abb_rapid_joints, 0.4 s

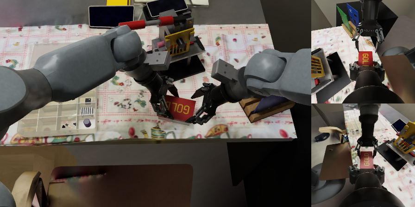R joints 54 54 -119 91 83 -8 -27, 521 -119 57, 17 48 -86, 95 -32 0, 83. L joints 148 79 -89 -56 -56 6 56, 542 -78 34, -16 -47 -87, -95 31 0, 75. Camera 111 13 876, 47 -3 -88, -7 -100 0
T_ROB_R: MoveAbsJ [54.2,53.9,-118.9,90.6,83.1,-8.4,-26.6], vmax, fine, tool0;
T_ROB_R: g_MoveTo 82.9;
T_ROB_L: MoveAbsJ [147.6,79.1,-88.7,-56.4,-55.7,5.7,55.6], vmax, fine, tool0;
T_ROB_L: g_MoveTo 75.3;

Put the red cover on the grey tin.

T_ROB_R: MoveAbsJ [57.5,51.9,-119.7,92.5,82.5,-9.4,-28.2], vmax, fine, tool0;
T_ROB_R: g_MoveTo 82.7;
T_ROB_L: MoveAbsJ [147.4,79.4,-88.5,-56.3,-55.7,6.0,55.7], vmax, fine, tool0;
T_ROB_L: g_MoveTo 94.5;
